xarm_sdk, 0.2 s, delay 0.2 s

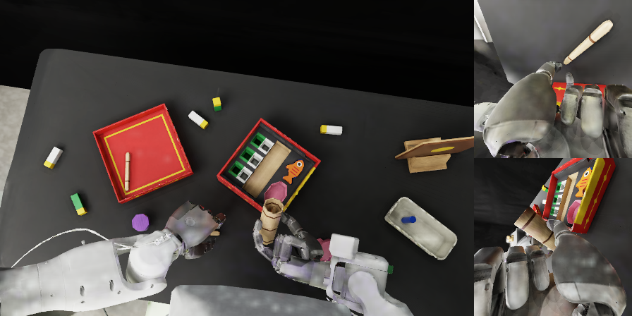R 309 -19 151, 81 55 -20, 49 -82 -29, 37, tips -51 -72 197, -49 -119 198, -26 -77 96, -8 -80 90, 10 -87 79. L 260 100 35, -4 -26 -97, 99 -13 0, 20, tips -45 81 192, -44 108 192, -25 79 99, -6 81 93, 14 87 84. Camera 257 46 1030, 19 3 -98, 18 -98 0
right.set_servo_cartesian([308.8, -19.1, 150.8, -124.9, -69.3, -22.6])
right.set_gripper_position(324)
right.move_thumb(-50.9, -72.1, 196.9)
right.move_index(-48.7, -119.5, 197.7)
right.move_middle(-26.5, -77.1, 95.6)
right.move_ring(-8.4, -80.2, 90.2)
right.move_little(9.8, -86.6, 79.1)
left.set_servo_cartesian([259.9, 99.6, 34.7, -180.0, 15.1, 82.4])
left.set_gripper_position(174)
left.move_thumb(-44.9, 81.0, 191.8)
left.move_index(-43.7, 108.0, 192.0)
left.move_middle(-24.7, 79.2, 98.6)
left.move_ring(-5.5, 81.1, 93.2)
left.move_little(13.8, 86.8, 83.6)

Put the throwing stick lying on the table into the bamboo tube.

right.set_servo_cartesian([308.7, -19.0, 150.8, -124.8, -69.3, -22.5])
right.set_gripper_position(0)
right.move_thumb(-50.9, -72.0, 197.0)
right.move_index(-48.7, -119.4, 197.7)
right.move_ring(-8.3, -80.2, 90.3)
left.set_servo_cartesian([260.0, 99.6, 26.6, -180.0, 15.0, 82.4])
left.set_gripper_position(195)
left.move_thumb(-44.5, 81.8, 191.4)
left.move_index(-43.4, 107.1, 191.6)
